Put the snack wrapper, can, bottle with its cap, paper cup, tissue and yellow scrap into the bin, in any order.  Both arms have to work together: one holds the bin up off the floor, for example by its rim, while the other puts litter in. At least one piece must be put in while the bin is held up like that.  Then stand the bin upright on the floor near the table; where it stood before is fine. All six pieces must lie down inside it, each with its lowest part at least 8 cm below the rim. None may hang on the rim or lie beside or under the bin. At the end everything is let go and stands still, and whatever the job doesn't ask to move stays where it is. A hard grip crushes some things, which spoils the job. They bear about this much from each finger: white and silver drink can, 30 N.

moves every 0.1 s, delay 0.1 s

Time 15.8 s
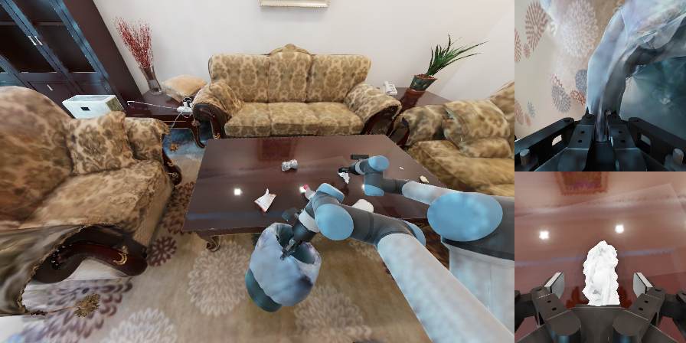C546 R651684428503582557600500495080 L525654289454578457557563553006

R500514503
R500514504
R501514504
R501512503
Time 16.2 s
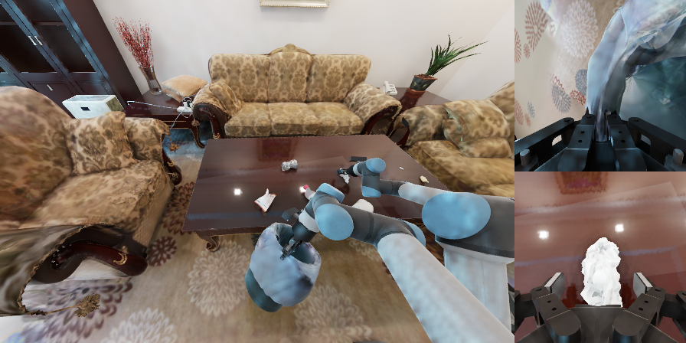C546 R651688429503582557600500495080 L525654289454578457557563553006

R500506502500501500460
R500502500500501500460
R500501500500500500460
R501501500500500500460
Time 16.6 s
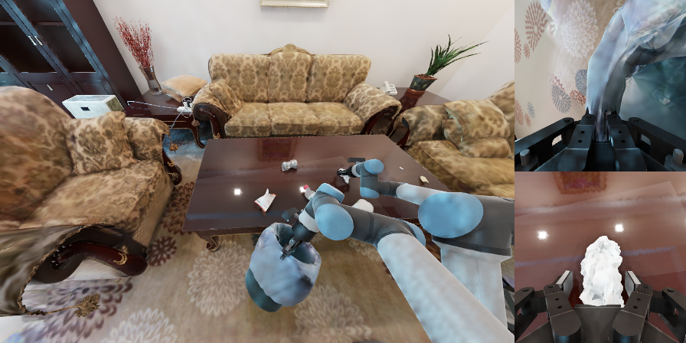C546 R651691429504582557600500494045 L525654289454578457557563553006

R501501500500500501460
R502501500500501501460
R501501499500500500460
R501500499500500500460
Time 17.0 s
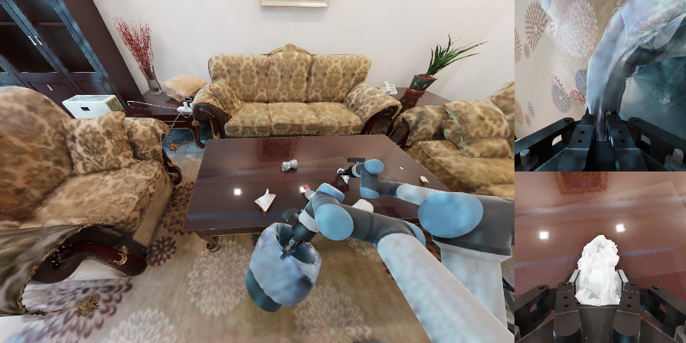C546 R651691430503582558600500494040 L525654289454578457557563553006

hold
hold
hold
hold
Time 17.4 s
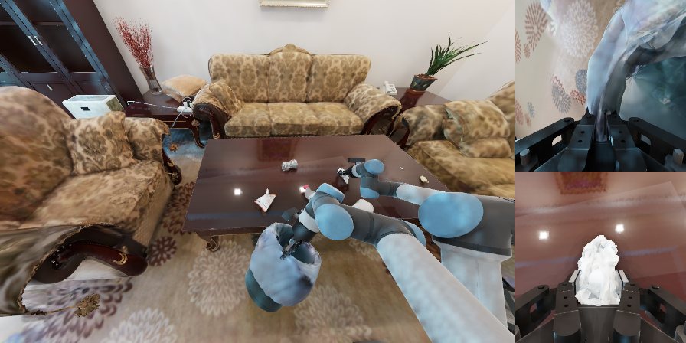C546 R651691430503582558600500494040 L525654289454578457557563553006

R500488497
R499475493
R491460483496501502490
R484453475492503504490
R473452465486504507490
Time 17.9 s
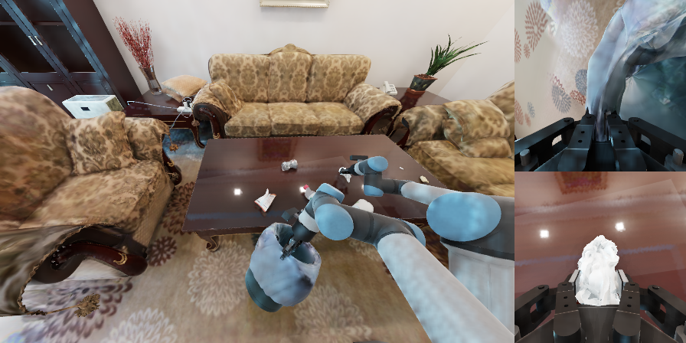C546 R648680424502585553600502493040 L525654289454578457557563553006

R467456462483505509490
R463459459481505509490
R463460461482506509490
R469466468486504507490
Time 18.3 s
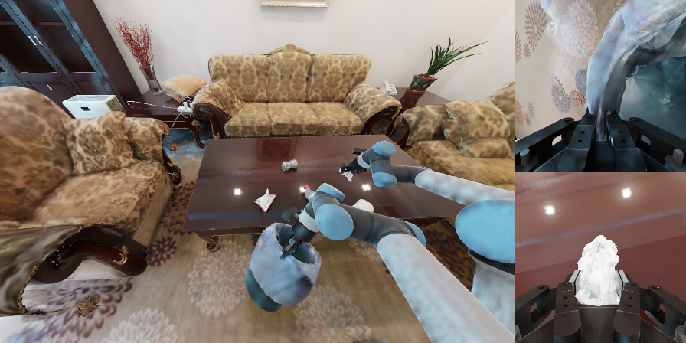C546 R637666410496595532598510484040 L525654289454578457557563553006

R475472476489503506490
R487483489495501503490
R493489496
R498495501
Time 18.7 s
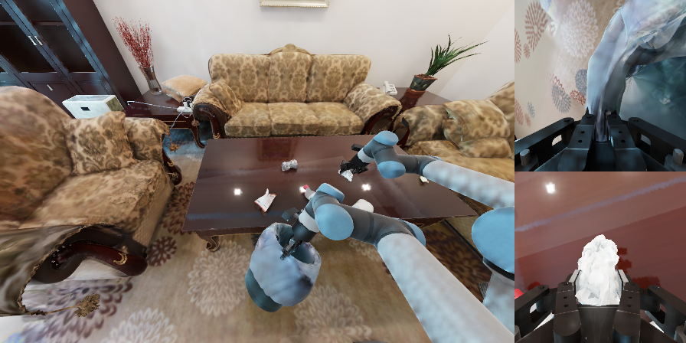C546 R631661403491597523597513480040 L525654289454578457557563553006

R498495501
R498495501
R498495501
R499497501
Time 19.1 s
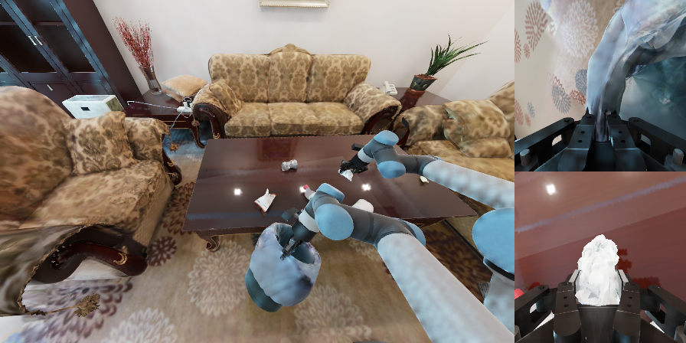C546 R631660403491597523597513481040 L525654289454578457557563553006

R499498501
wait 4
R487501491498501503490
R451505465490501510490
R405508425479503518490
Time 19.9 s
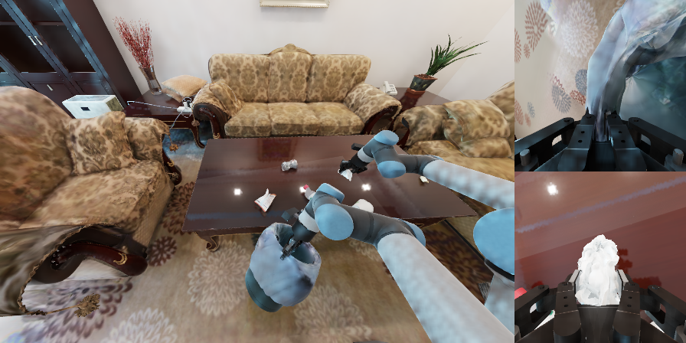C546 R625660400487597520596517479040 L525654289454578457557563553006

R370506386468505523490
R409502415476505516490
R410496401472506514490
R408489383466508513490
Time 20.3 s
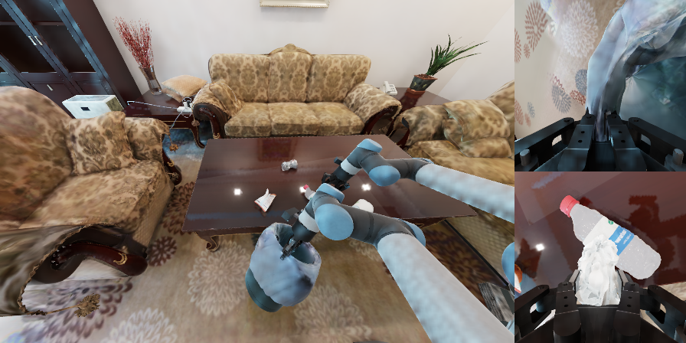C546 R589661368466594491590529467040 L525654289454578457557563553006

R421490396471507511490
R437485406472507507490
R451485416475507504490
R451484415474507504490
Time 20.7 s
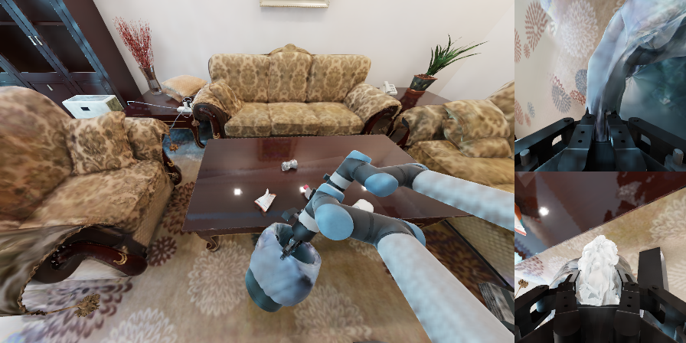C546 R560655328453578460582522447040 L525654289454578457557563553006

R479492461488504502490
R495499490497501500490
hold
hold
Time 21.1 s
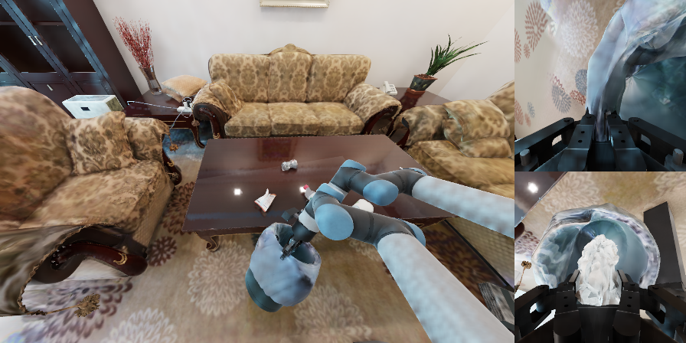C546 R555653318450574454580518442040 L525654289454578457557563553006

hold
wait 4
R498505498
R495510496499499500490
R493514494
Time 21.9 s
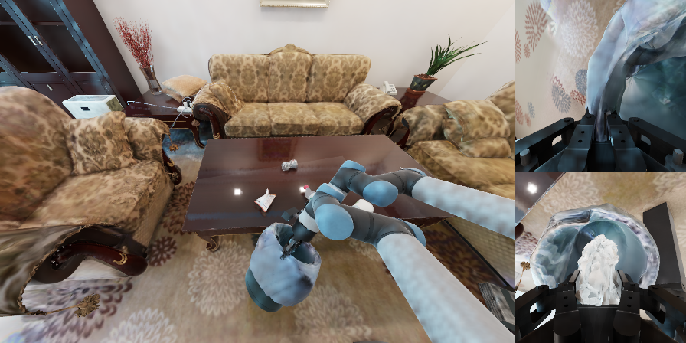C546 R555654318450573454580518443040 L525654289454578457557563553006

R495511496
R495511496
R494512496
R492515494
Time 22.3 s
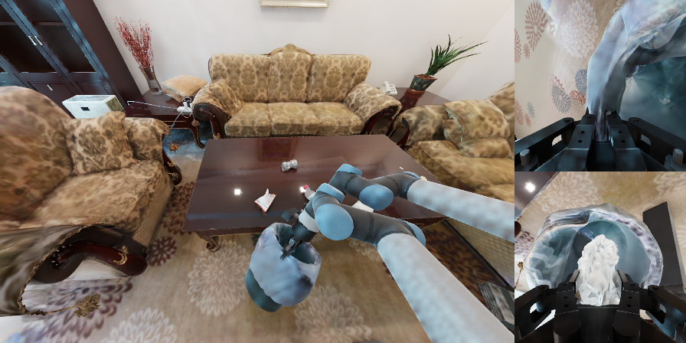C546 R552658316451573453580517443040 L525654289454578457557563553006

R494512495
R494512495
R493513494
R492515493
